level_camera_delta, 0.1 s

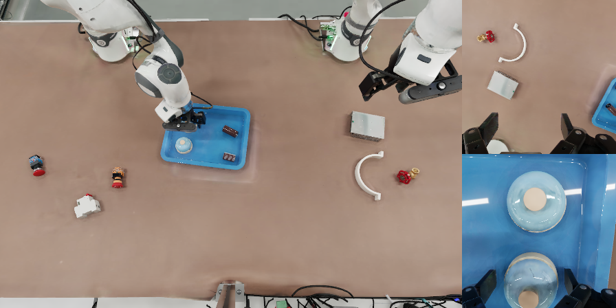R -190 1030 489, 0 100 0, -100 0 5, 84. L 359 593 366, 4 100 3, -97 5 -26, 78. Camera 1044, -1 94 33, 100 1 0

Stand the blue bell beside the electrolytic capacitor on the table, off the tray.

R500499500500500500495 L470522515498491501494
